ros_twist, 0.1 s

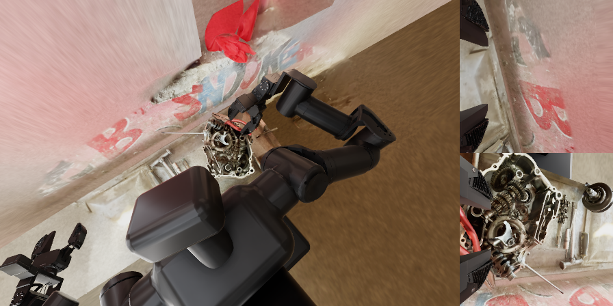R 272 -293 213, 8 54 -84, 100 -3 7, 61. L 371 442 228, 74 -31 -59, -38 -92 1, 82. Camera 48 -71 1009, 18 -15 -97, -64 -77 0

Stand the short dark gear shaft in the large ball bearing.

right_twist: {linear: {x: -0.032, y: 0.016, z: -0.024}, angular: {x: -0.19, y: 0.10, z: 0.65}}
right_gripper: {position: 0.056}
left_twist: {linear: {x: 0.000, y: 0.000, z: 0.000}, angular: {x: 0.00, y: 0.00, z: 0.00}}
left_gripper: {position: 0.082}
